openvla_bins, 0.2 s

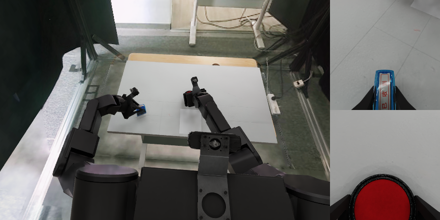R 134 -76 1116, -24 -23 94, 95 -25 18, 67. L -122 -7 1028, 68 10 73, 46 72 -53, 18. Camera 886, 0 -58 -81

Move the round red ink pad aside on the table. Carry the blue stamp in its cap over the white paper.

127 128 127 129 128 128 69 128 129 128 128 128 128 0
